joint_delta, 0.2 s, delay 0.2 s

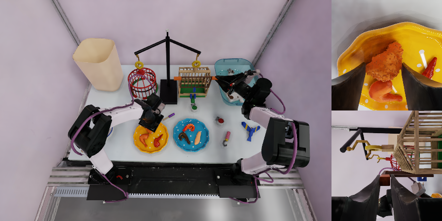R joints -10 89 43 46 -48 89, 404 -219 265, 78 63 3, 3 0 -100, 14. L joints -36 101 59 -35 -2 -7, 254 122 27, 22 -12 -97, -49 -87 0, 51. Camera -123 9 849, 51 3 -86, 1 -100 -3

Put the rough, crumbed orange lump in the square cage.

R500463542414500498486 L445430519517423423459
